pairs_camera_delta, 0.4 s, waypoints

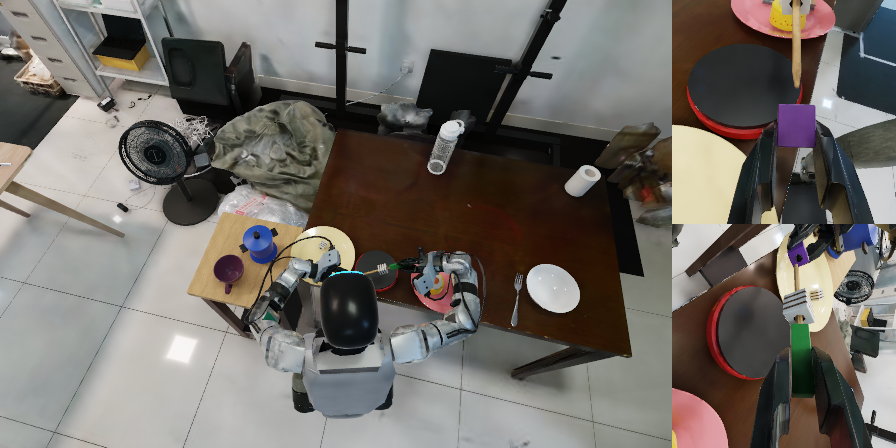R 199 128 1087, -83 12 55, -37 -85 -37, 15. L 40 169 1141, 94 20 28, 1 78 -62, 23. Camera 1163, 0 -49 -87

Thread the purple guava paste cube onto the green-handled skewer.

R: position x=+2 y=-1 z=+0 rotation rx=+0.0 ry=+0.6 rz=-0.1 grip=-15 | L: position x=+17 y=-1 z=-4 rotation rx=+0.0 ry=-0.4 rz=+0.6 grip=-7
